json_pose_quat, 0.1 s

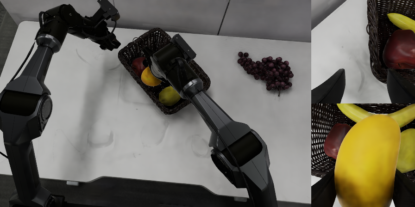R 427 32 162, 34 13 -93, -59 -74 -32, 58. L 526 196 152, 30 -41 -86, -69 -71 10, 46. Camera 13 -12 937, 37 5 -93, 13 -99 0
{"right": {"position": [0.427, 0.032, 0.162], "rotation": [0.123, -0.923, 0.338, -0.140], "gripper": 0.058}, "left": {"position": [0.526, 0.196, 0.152], "rotation": [0.140, 0.899, -0.352, 0.220], "gripper": 0.046}}

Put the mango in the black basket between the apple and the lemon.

{"right": {"position": [0.451, 0.027, 0.153], "rotation": [0.120, -0.908, 0.367, -0.162], "gripper": 0.017}, "left": {"rotation": [0.140, 0.899, -0.352, 0.219]}}
